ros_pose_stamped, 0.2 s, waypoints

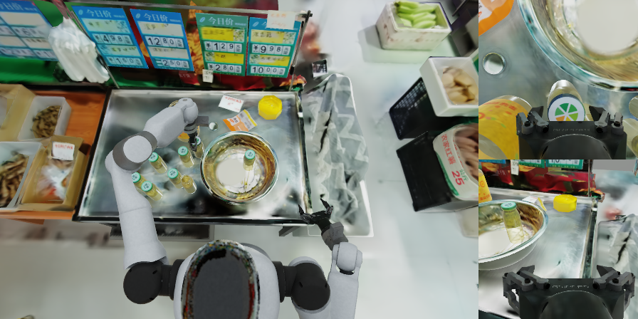R 307 -340 192, 80 22 -55, 27 -96 0, 102. L 611 202 127, 0 1 -100, -100 -3 0, 77. Camera 43 -29 1297, 38 0 -92, 2 -100 0
right_pose: {position: {x: 0.3071, y: -0.3400, z: 0.1916}, orientation: {x: -0.872, y: -0.120, z: -0.470, w: 0.064}}
right_gripper: {position: 0.1018}
left_pose: {position: {x: 0.6112, y: 0.2019, z: 0.1273}, orientation: {x: -0.719, y: 0.695, z: 0.003, w: 0.000}}
left_gripper: {position: 0.0775}

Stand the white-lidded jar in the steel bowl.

left_pose: {position: {x: 0.6129, y: 0.2004, z: 0.1131}, orientation: {x: -0.719, y: 0.694, z: 0.000, w: 0.004}}
left_gripper: {position: 0.0367}
